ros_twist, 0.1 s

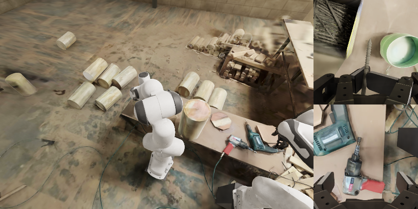R 325 -320 299, -2 1 -100, -100 -1 2, 85. L 374 619 177, 8 -1 -100, 23 -97 3, 0. Camera -280 228 1181, 52 24 -82, 41 -91 -1

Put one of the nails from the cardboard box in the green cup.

right_twist: {linear: {x: 0.000, y: 0.000, z: 0.000}, angular: {x: 0.00, y: 0.00, z: 0.00}}
right_gripper: {position: 0.085}
left_twist: {linear: {x: -0.022, y: -0.029, z: 0.010}, angular: {x: 0.01, y: -0.02, z: -0.13}}
left_gripper: {position: 0.000}
